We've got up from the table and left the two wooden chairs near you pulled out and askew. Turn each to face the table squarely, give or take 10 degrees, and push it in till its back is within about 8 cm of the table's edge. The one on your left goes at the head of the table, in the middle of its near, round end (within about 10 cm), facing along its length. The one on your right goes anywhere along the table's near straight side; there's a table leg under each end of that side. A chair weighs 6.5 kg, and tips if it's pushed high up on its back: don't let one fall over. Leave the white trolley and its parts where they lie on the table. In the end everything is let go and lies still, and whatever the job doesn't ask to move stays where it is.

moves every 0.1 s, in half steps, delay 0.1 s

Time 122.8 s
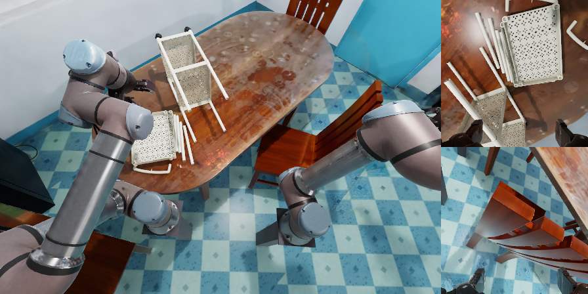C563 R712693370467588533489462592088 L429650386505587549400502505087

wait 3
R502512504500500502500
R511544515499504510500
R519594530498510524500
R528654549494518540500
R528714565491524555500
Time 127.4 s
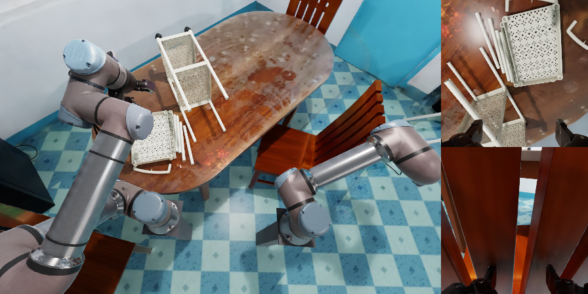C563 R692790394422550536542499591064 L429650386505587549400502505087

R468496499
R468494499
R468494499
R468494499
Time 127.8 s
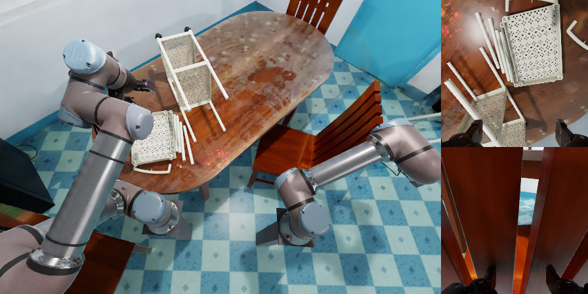C563 R688789393422550536542499591064 L429650386505587549400502505087

R468494499
R468494499
R468494499
R468494499
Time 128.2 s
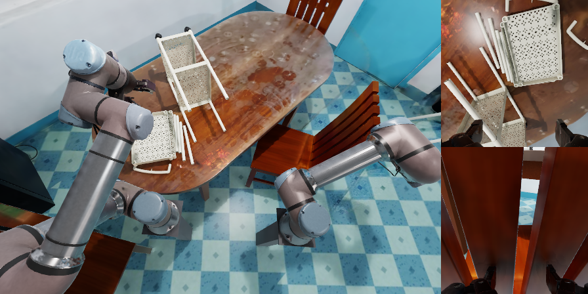C563 R685789393421550536542499591064 L429650386505587549400502505087

R468494499
R470494499
R470494499
R470494499
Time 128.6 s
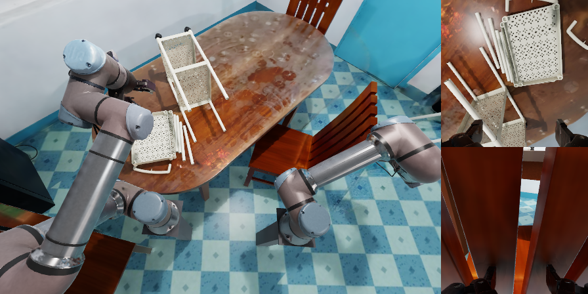C563 R681789393421550536542499591064 L429650386505587549400502505087

R468496499
R468496499
R468496499
R468496499
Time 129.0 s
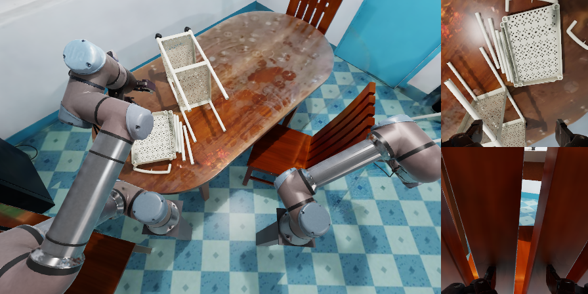C563 R678789392421550536542499591064 L429650386505587549400502505087

R468494499
R468494501
R468494501
R468494501
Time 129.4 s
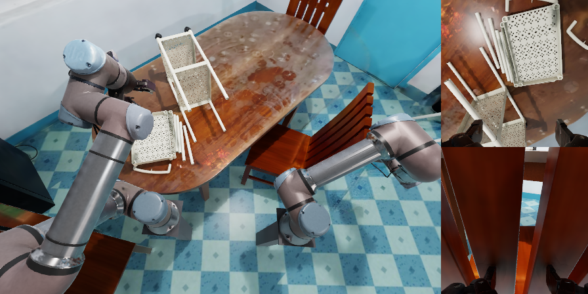C563 R674789392421550536542499591064 L429650386505587549400502505087

R468494501
R468494501
R468496501
R468496501
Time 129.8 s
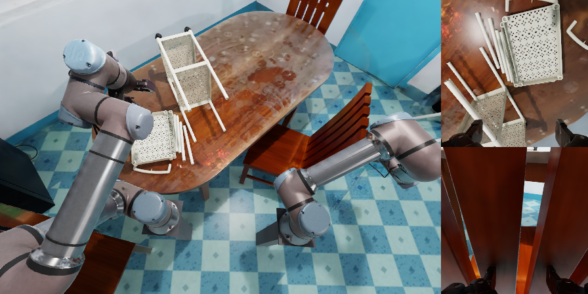C563 R671789392422550537542499591064 L429650386505587549400502505087

R468496501500502500500
R468496501
R468496501500504502500
R468496501
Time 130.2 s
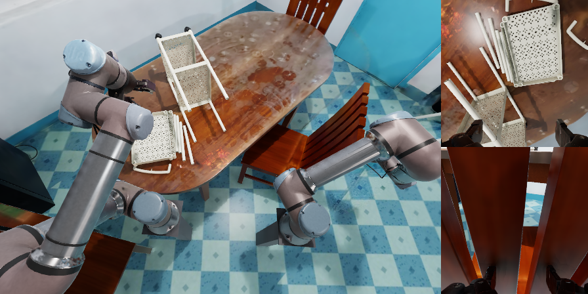C563 R667789391422550537543499590064 L429650386505587549400502505087

R468494501
R468494501500504500500
R468494501
R468496501500504500500
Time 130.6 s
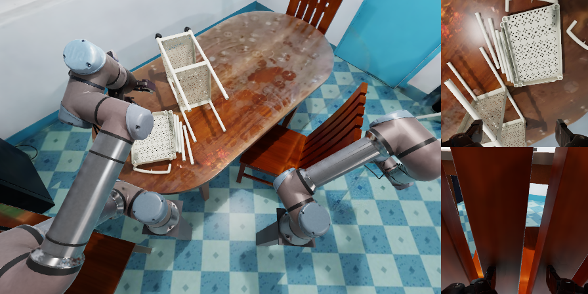C563 R664788391422550538544500590064 L429650386505587549400502505087

R468496501
R468496501500506500500
R468494501
R468494501
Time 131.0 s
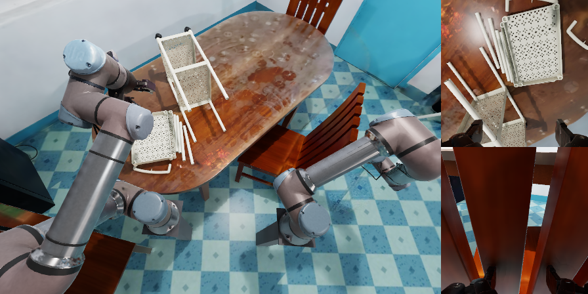C563 R660788391423550539545500589064 L429650386505587549400502505087

R468494501500506500500
R470494503
R470494503
R470494503500504502500
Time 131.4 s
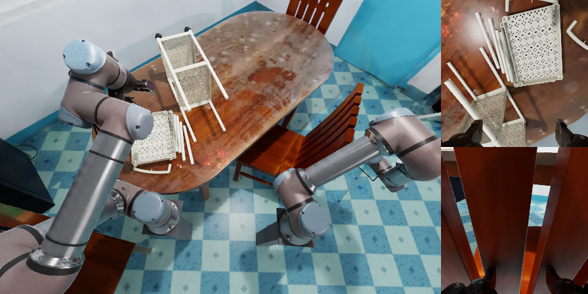C563 R656788391424550541547500588064 L429650386505587549400502505087

R470494503500504502500
R468496503500506500500
R468496503
R468496503
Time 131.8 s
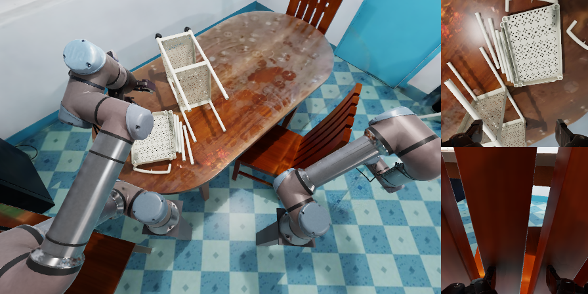C563 R653788391424550542549500587064 L429650386505587549400502505087

R470496503502504500500
R472494503
R474496504500504502500
R476496504
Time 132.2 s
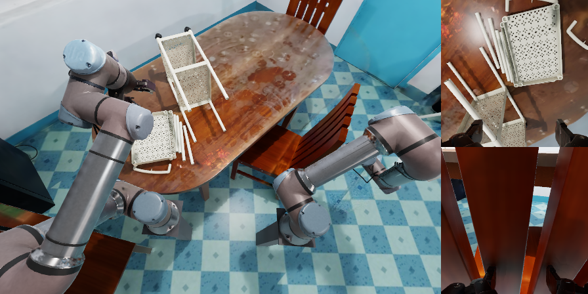C563 R650788391425550544550500587064 L429650386505587549400502505087

R478496504
R482496504500504500500
R484496504
R484496504
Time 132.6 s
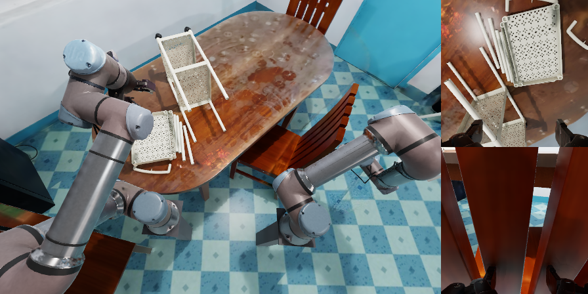C563 R647788391426550544551500586064 L429650386505587549400502505087

R486496505
R486496505
R488496503
R490496503
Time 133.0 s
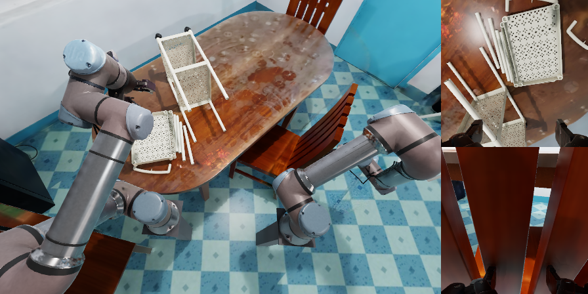C563 R646788391426550545552500586064 L429650386505587549400502505087

R490496503
R490496503500502500500
R490496503
R490496503
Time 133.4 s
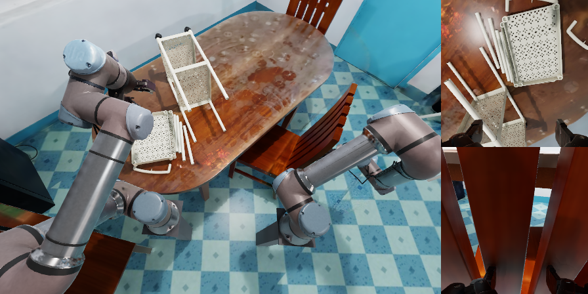C563 R645788391426550545552500585064 L429650386505587549400502505087

R490496503
R490496503
R490496503
R490496503502502500500
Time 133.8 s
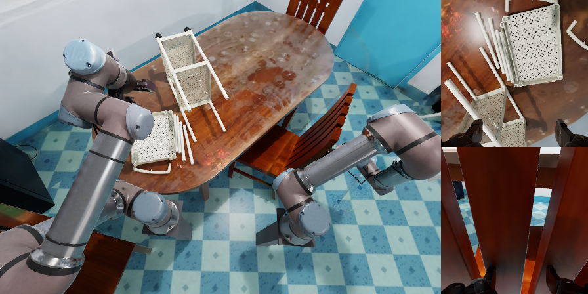C563 R644788392427550545553500585064 L429650386505587549400502505087

R492496501
R494496501
R496496502
R498496502
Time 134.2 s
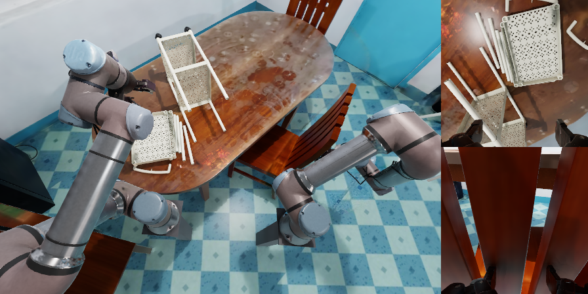C563 R643788392427550546553500585064 L429650386505587549400502505087

R500496502
R500500500
hold
R502500498
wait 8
R498500502
R494500501
R486500503
R478500504
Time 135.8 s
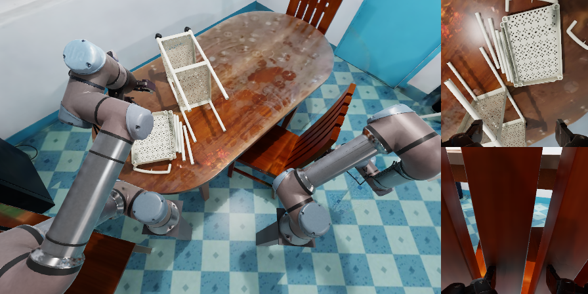C563 R643788391427550547553499585064 L429650386505587549400502505087

R473500506
R467498505
R467496507
R467496505
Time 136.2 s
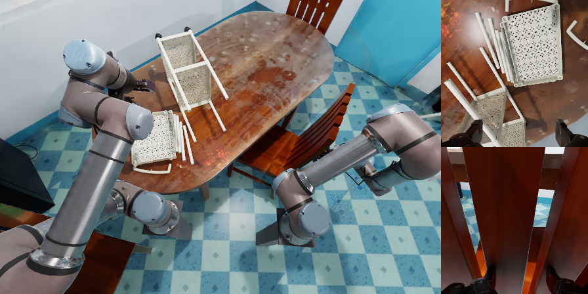C563 R640788392427550547554499584064 L429650386505587549400502505087

R467496505498502500500
R467496505
R467496505498504500500
R467496507
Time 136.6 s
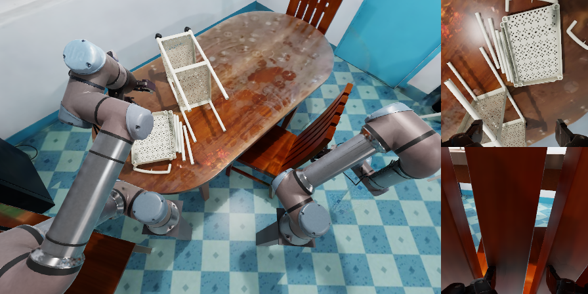C563 R637788392428550547554500584064 L429650386505587549400502505087

R467496507500504502500
R467496507
R467496507500504502500
R467496507
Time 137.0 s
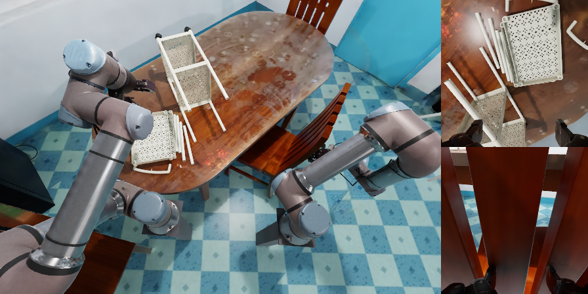C563 R633788393428550548556500583064 L429650386505587549400502505087

R467496507500506500500
R467496507
R467496507
R469494507500504500500
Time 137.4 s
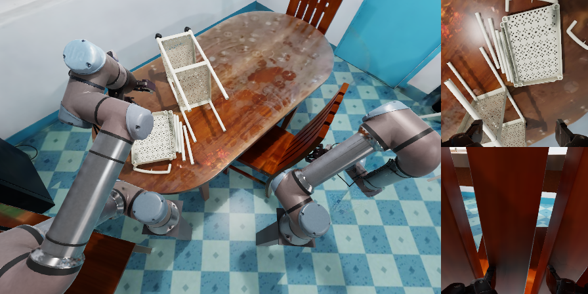C563 R630788393429550549557500582064 L429650386505587549400502505087

R469494507
R469494507500504500500
R469496509
R467496509500506500500
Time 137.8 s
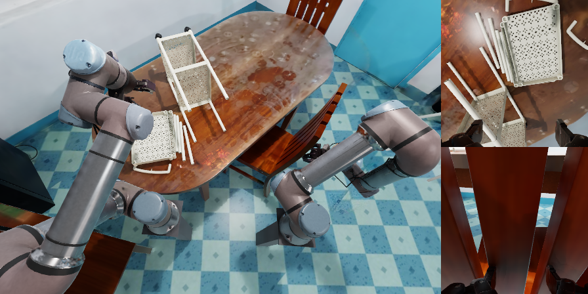C563 R627787394430550551559500581064 L429650386505587549400502505087

R467496509
R469496509
R469496509500504500500
R469496509
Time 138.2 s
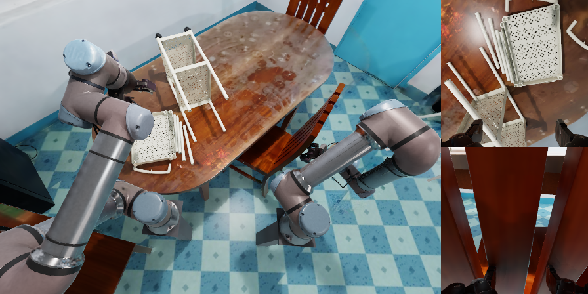C563 R623787395431550552560500580064 L429650386505587549400502505087

R469496509500504500500
R469496509
R467496509500506500500
R467496509
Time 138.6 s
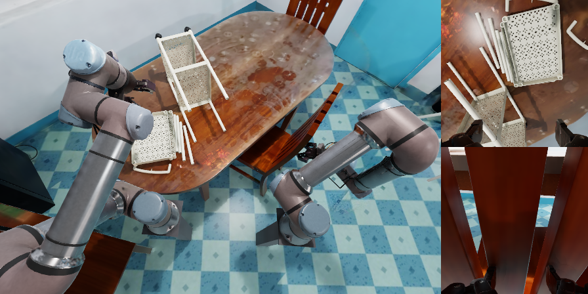C563 R620787396432551553562500579064 L429650386505587549400502505087

R467498509
R467498509500504502500
R467498509500504502500
R465498511
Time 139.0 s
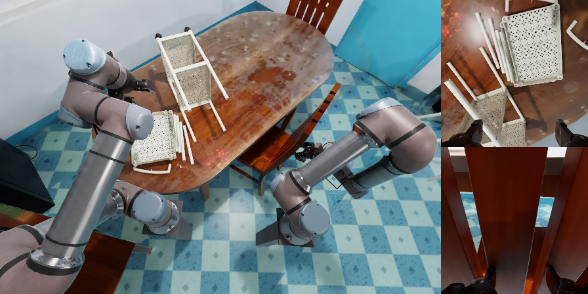C563 R617787396433551554563500578064 L429650386505587549400502505087

R459498512500506502500
R457496512
R463496511500506500500
R465496511
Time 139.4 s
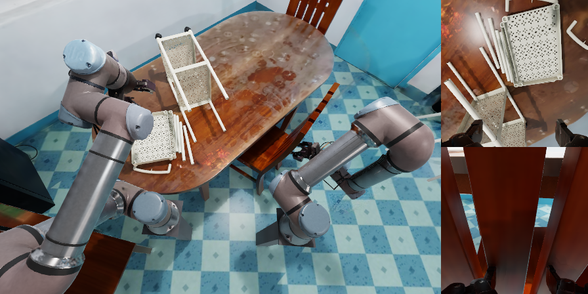C563 R613786397434550556565500576064 L429650386505587549400502505087

R467496511
R469498511500504500500
R469498511
R469498511500504502500
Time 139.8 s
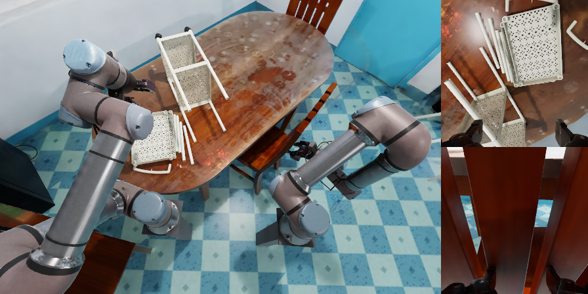C563 R610786398435551557566500575064 L429650386505587549400502505087

R469498511
R469498511500504502500
R469498511
R469498511500504500500
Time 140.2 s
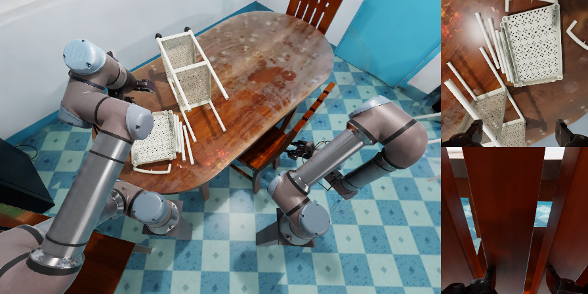C563 R607786400436550558567500574064 L429650386505587549400502505087

R469496509
R467496509500504500500
R461496512
R459496512500506500500
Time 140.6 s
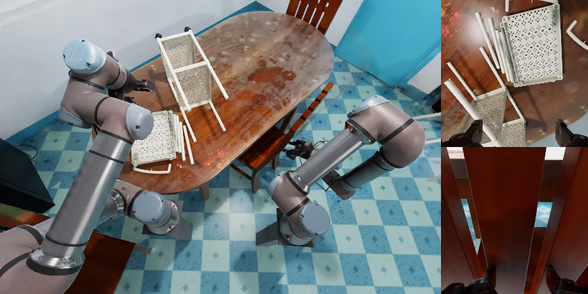C563 R604786401437551559568500573064 L429650386505587549400502505087

R465496513
R467496511
R467498511502504500500
R467498511
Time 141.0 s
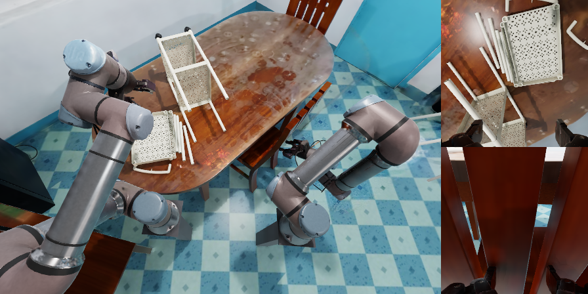C563 R600786402438551560570500572064 L429650386505587549400502505087

R467498511502504502500
R469498511
R469496511500504502500
R471496509
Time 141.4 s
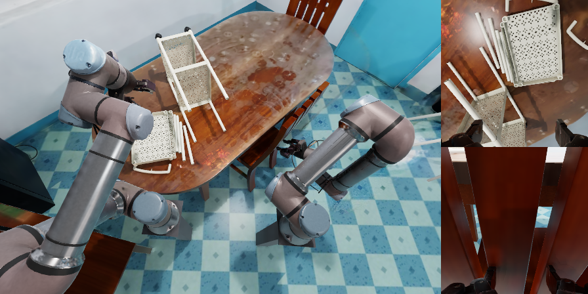C563 R597786403439550561571500570064 L429650386505587549400502505087

R471496509
R473496510500504500500
R473496510
R475498510
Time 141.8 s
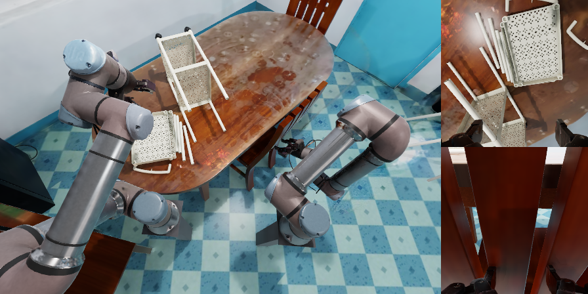C563 R594786404440550562572500569064 L429650386505587549400502505087

R477498508
R479498508
R481498506
R483498506
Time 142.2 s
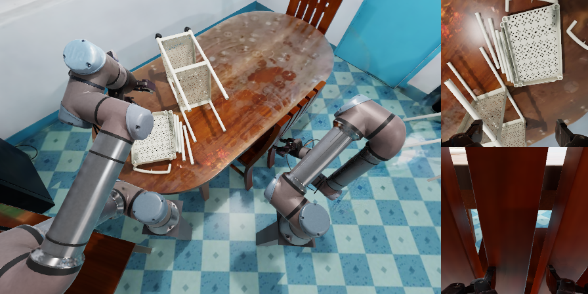C563 R592785405441550563573500569064 L429650386505587549400502505087

R486498505500502500500
R486498505
R487498505
R487498505
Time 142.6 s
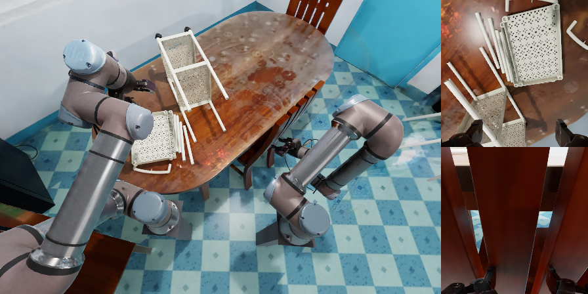C563 R590785406441550563573500568064 L429650386505587549400502505087

R487498505
R487498505
R489498505
R489500505
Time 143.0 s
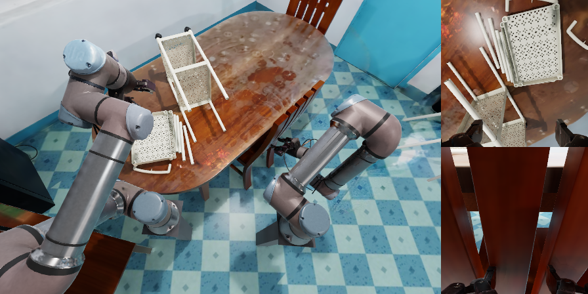C563 R589785406441551563574500568064 L429650386505587549400502505087

R489500505
R489498505
R490498503500502500500
R490498503
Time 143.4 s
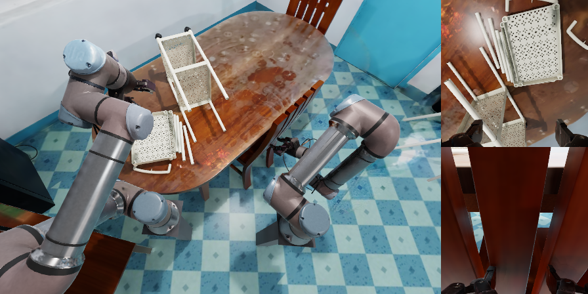C563 R588785407441550563574500568064 L429650386505587549400502505087

R492498503
R492498501
R494498501
R494500501
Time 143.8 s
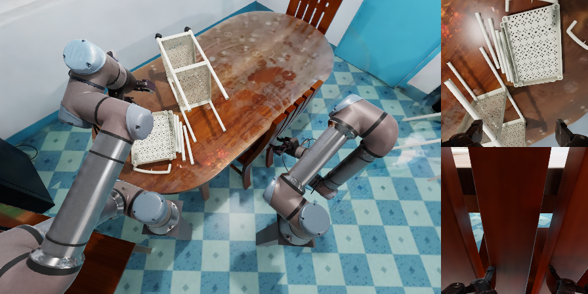C563 R588785407442551564574500567064 L429650386505587549400502505087

R496500502
R500500500
hold
R502500498
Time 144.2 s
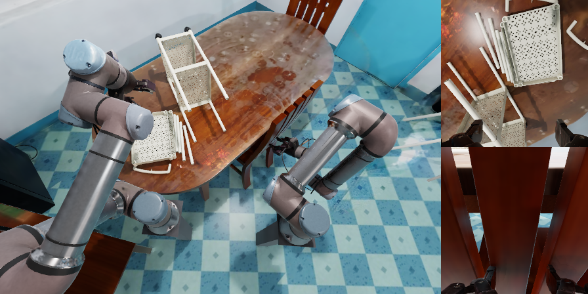C563 R587785407442551564574501567064 L429650386505587549400502505087

R504500498
R504500498
hold
hold
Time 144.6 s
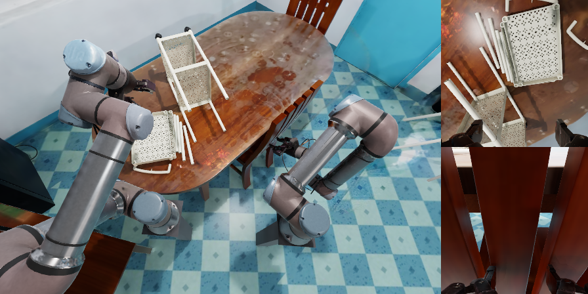C563 R588786407442550564574501567064 L429650386505587549400502505087

hold
hold
R515486485
R529474473
R549446452
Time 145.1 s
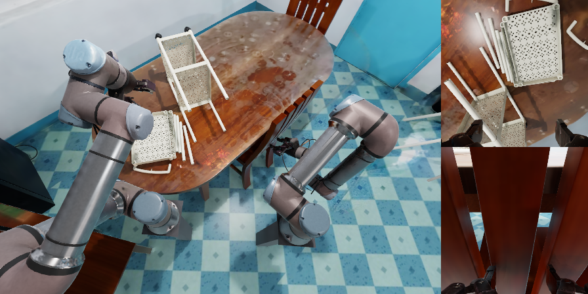C563 R589785406442551564574501567064 L429650386505587549400502505087

R562424436
R574398422
R578380415
R558404433
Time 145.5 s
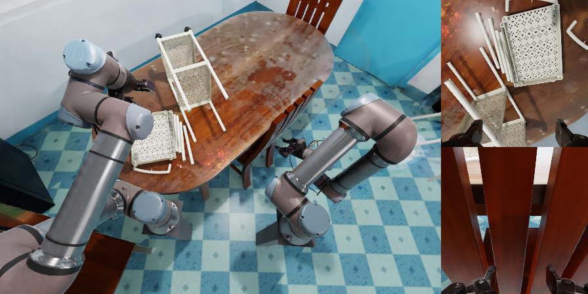C563 R595777399442551564574501567064 L429650386505587549400502505087

R539432451
R519462472
R507480485
R503492492
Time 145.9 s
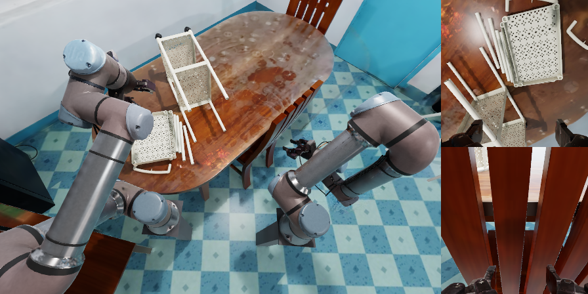C563 R601767393442550564574500567064 L429650386505587549400502505087

R502496496
hold
hold
hold
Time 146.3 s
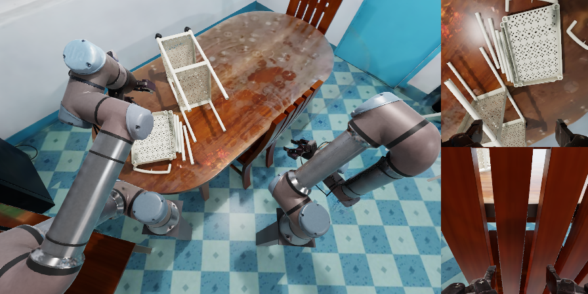C563 R602766392442550564574500567064 L429650386505587549400502505087

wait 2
L498494500
L492476497502500502500
L482450494503498506500
L469416491507496511500
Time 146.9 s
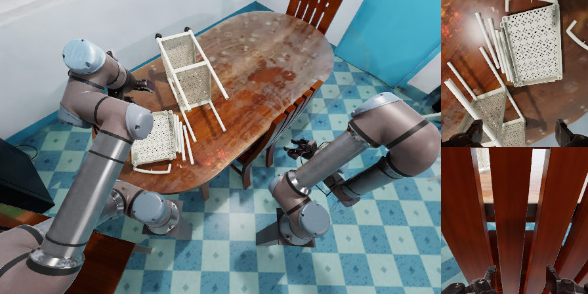C563 R602766392442551564574500567064 L428649386504587549400502505087

L453380484509496515500
L438344472512494519500
L422314457514494521500
L405288439516492526500
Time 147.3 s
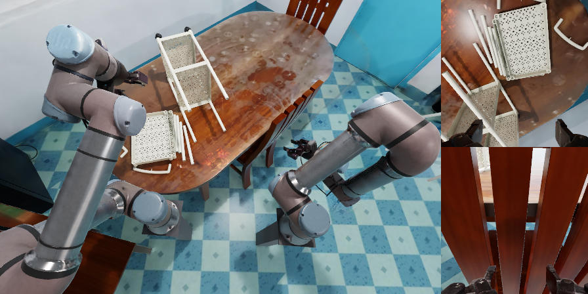C563 R602766392442551564574500567064 L423636384499585552400496503087

L389268417517490528500
L410318429514492521500
L396310410516492524500
L382304389516490526500
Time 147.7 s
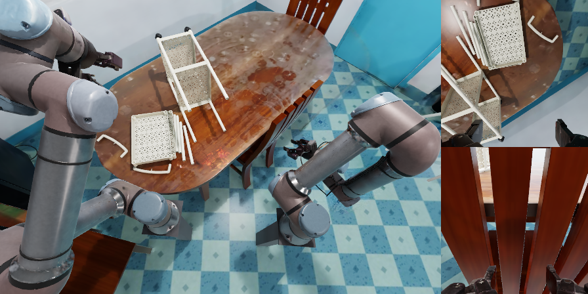C563 R602766392442550564574500567064 L412611376488581557401486499087

L402344407512492521500
L383328381516490526500
L363322357517490528500
L387358381514492523500
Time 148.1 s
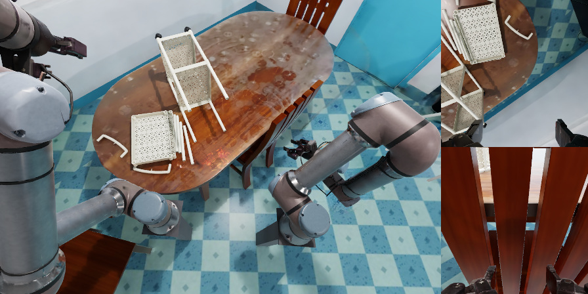C563 R602766392442550564574501567064 L397587362476575562403475494087

L365350353516490526500
L347350329517488528500
L375382358514490521500
L357382334516488524500
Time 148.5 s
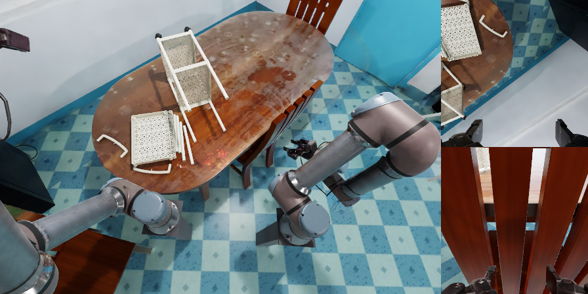C563 R602766392442550564574500567064 L380568344466567566407465487087

L343390315516488526500
L373416352512490521500
L359422332514488523500
L350432321514488525500
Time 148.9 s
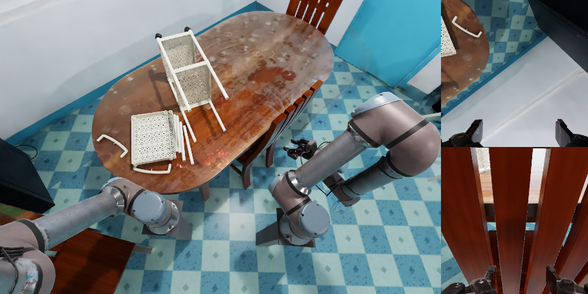C563 R602766392442550564574500567064 L364556324457560568411458481087

L336442302516486526500
L370458343512488521500
L370470343512488521500
L374482348512488521500
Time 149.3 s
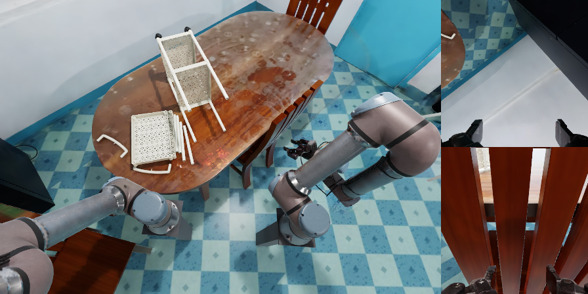C563 R602766392442550564574500567064 L348550305449552568416452474087

L374490348512488521500
L379498354512490519500
L392506369510490517500
L412510393509492513500
